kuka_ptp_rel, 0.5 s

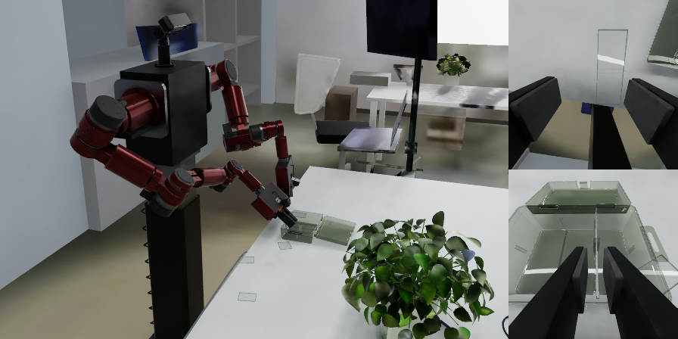R joints 141 -113 -7 49 4 -72 -85, 481 -27 49, 76 0 -65, 0 -100 0, 15. L joints -114 -112 144 -81 -1 109 -67, 417 146 62, 13 3 -99, 17 -99 0, 63. Camera 946 -1676 866, -32 88 -34, 94 34 0

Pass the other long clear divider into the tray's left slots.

R: PTP_REL {A1 -0.93, A2 8.59, A3 3.95, A4 19.01, A5 -5.76, A6 -4.23, A7 -0.40}
R: GRIP(31.7)
L: PTP_REL {A1 0.19, A2 -1.05, A3 0.39, A4 3.59, A5 0.54, A6 -2.78, A7 -0.93}
L: GRIP(52.7)
